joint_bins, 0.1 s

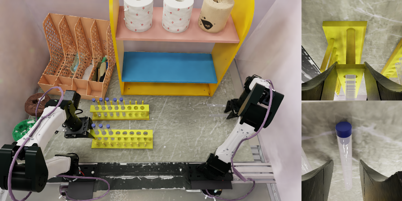R joints -31 117 80 -58 3 59, 292 -456 15, -11 1 -99, -99 -1 11, 38. L joints -6 67 41 -64 7 -94, 162 234 78, -1 -13 -99, 100 -1 0, 37. Camera -187 2 942, 52 -4 -85, -2 -100 4

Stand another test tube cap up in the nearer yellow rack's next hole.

128 128 128 128 128 128 0 128 128 128 128 128 128 50
